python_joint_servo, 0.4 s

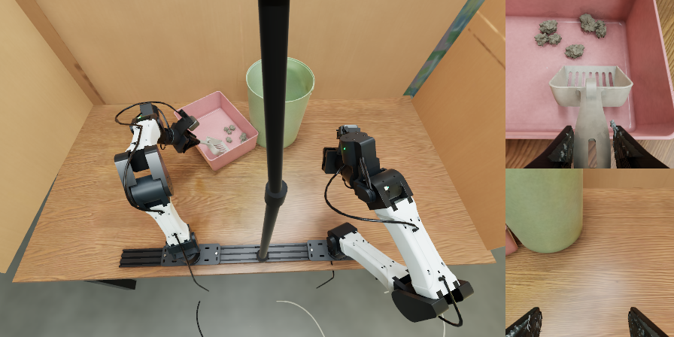R joints 23 41 61 -57 18 15, 223 -211 309, 81 -1 -58, -1 -100 0, 51. L joints 16 103 78 -49 44 65, 399 247 155, 39 -62 -68, -83 -56 4, 21. Camera -189 48 909, 51 -2 -86, -3 -100 0
right.servo_j([0.408, 0.714, 1.057, -0.988, 0.310, 0.257])
right.gripper.move(0.051)
left.servo_j([0.281, 1.793, 1.361, -0.857, 0.771, 1.132])
left.gripper.move(0.021)

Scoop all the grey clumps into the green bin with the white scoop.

left.servo_j([0.317, 1.722, 1.280, -0.826, 0.816, 1.165])
left.gripper.move(0.000)
